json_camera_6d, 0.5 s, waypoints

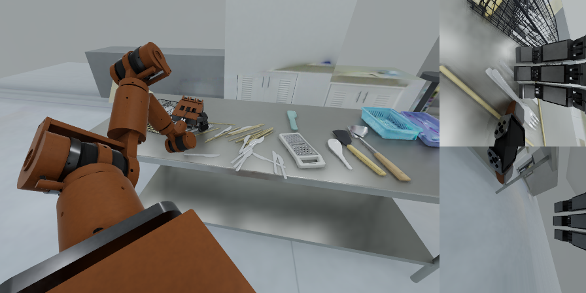R 641 676 327, 38 41 83, -71 -44 55, 114, tips -129 -30 147, -227 -163 111, -204 -195 108, -176 -221 95. L -114 -99 1027, -2 76 65, -60 -53 60, 13, tips -133 70 119, -118 90 116, -86 107 114, -63 131 104. Base. Head 53 35. Camera 513, 0 -82 -57
{"right": {"position": [0.641, 0.676, 0.327], "rotation": [-0.589, 0.800, -0.120, -0.711, -0.442, 0.547], "gripper": 0.114, "thumb": [-0.129, -0.030, 0.147], "index": [-0.227, -0.163, 0.111], "middle": [-0.204, -0.195, 0.108], "ring": [-0.176, -0.221, 0.095]}, "left": {"position": [-0.114, -0.099, 1.027], "rotation": [-0.802, 0.375, -0.464, -0.597, -0.527, 0.605], "gripper": 0.013, "thumb": [-0.133, 0.070, 0.119], "index": [-0.118, 0.090, 0.116], "middle": [-0.086, 0.107, 0.114], "ring": [-0.063, 0.131, 0.104]}, "base": [0.000, 0.000, 0.000], "head": [0.924, 0.605]}

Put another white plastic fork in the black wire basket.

{"right": {"position": [0.641, 0.676, 0.327], "rotation": [-0.588, 0.800, -0.121, -0.712, -0.441, 0.546], "gripper": 0.114, "thumb": [-0.129, -0.030, 0.147], "index": [-0.227, -0.162, 0.111], "middle": [-0.203, -0.194, 0.109], "ring": [-0.176, -0.221, 0.095]}, "left": {"position": [-0.113, -0.105, 1.024], "rotation": [-0.801, 0.379, -0.462, -0.598, -0.526, 0.605], "gripper": 0.012, "thumb": [-0.133, 0.070, 0.119], "index": [-0.118, 0.090, 0.116], "middle": [-0.086, 0.107, 0.114], "ring": [-0.063, 0.131, 0.104]}, "base": [0.000, 0.000, 0.000], "head": [0.922, 0.606]}
